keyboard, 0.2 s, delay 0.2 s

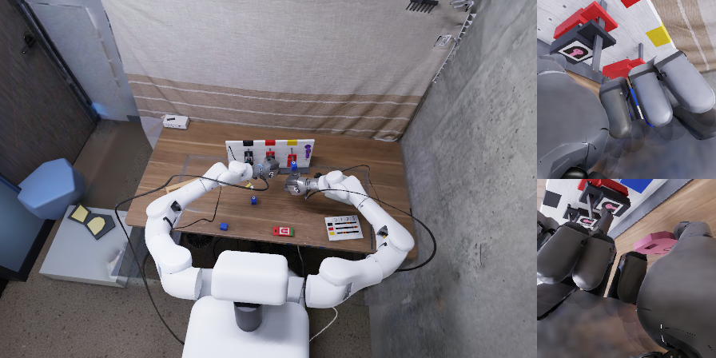R 147 1224 763, -3 70 71, 100 0 4, 39, tips -24 -140 237, -22 -185 237, -4 -138 138, 19 -142 130, 32 -145 124. L 25 1208 846, -2 51 86, 100 0 3, 54, tips -54 137 231, -52 199 232, -18 138 131, 4 142 127, 23 145 123. Camera 1394, 1 84 54, 100 -2 0

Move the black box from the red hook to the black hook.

R> x39 L> r2 w2 z3
